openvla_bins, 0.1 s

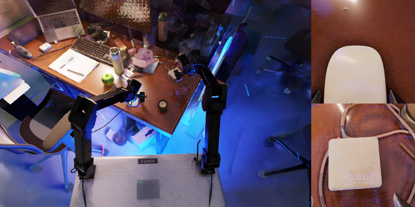R 167 -201 1091, -32 0 95, 86 -43 28, 84. L -137 -38 1056, 0 -1 100, 100 1 0, 72. Camera 886, 0 -54 -84

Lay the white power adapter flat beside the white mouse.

128 128 128 128 128 128 244 127 129 120 127 128 128 210
